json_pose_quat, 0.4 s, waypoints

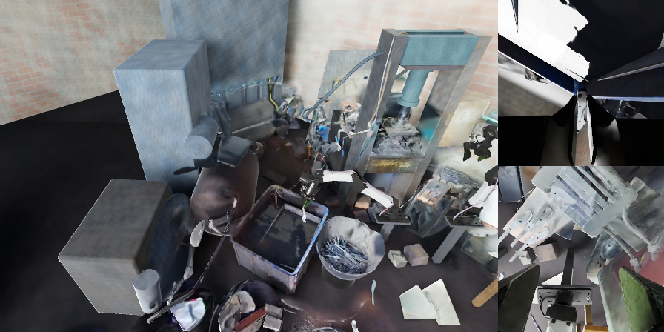R 278 -280 758, 48 -1 -88, 0 -100 1, 87. L 69 801 454, -30 37 -88, -3 -93 -37, 10. Camera -1257 1092 1836, 78 5 -62, 6 -100 0
{"right": {"position": [0.278, -0.280, 0.758], "rotation": [0.005, 0.968, 0.003, 0.250], "gripper": 0.087}, "left": {"position": [0.069, 0.801, 0.454], "rotation": [0.191, -0.969, -0.014, 0.154], "gripper": 0.010}}

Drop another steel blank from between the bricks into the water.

{"left": {"position": [0.068, 0.804, 0.464], "rotation": [0.197, -0.969, -0.011, 0.151], "gripper": 0.000}}
